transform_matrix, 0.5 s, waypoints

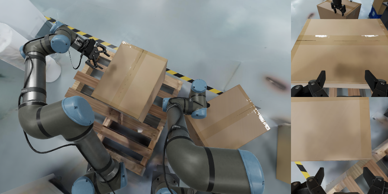R 509 -346 245, -19 -13 -97, -57 82 0, 88. L 690 238 432, -22 -65 -72, -95 32 0, 88. Camera 302 -106 1326, 21 8 -97, 12 -99 -6
right matrix: -0.801 -0.568 -0.187 0.509 -0.553 0.823 -0.132 -0.346 0.229 -0.002 -0.974 0.245; gripper: 0.088
left matrix: -0.226 -0.948 -0.222 0.690 -0.688 0.317 -0.653 0.238 0.690 0.005 -0.724 0.432; gripper: 0.088

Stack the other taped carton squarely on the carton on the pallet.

right matrix: -0.790 -0.568 -0.229 0.506 -0.545 0.823 -0.161 -0.347 0.280 -0.002 -0.960 0.210
left matrix: -0.226 -0.949 -0.222 0.690 -0.688 0.317 -0.653 0.238 0.690 0.005 -0.724 0.432
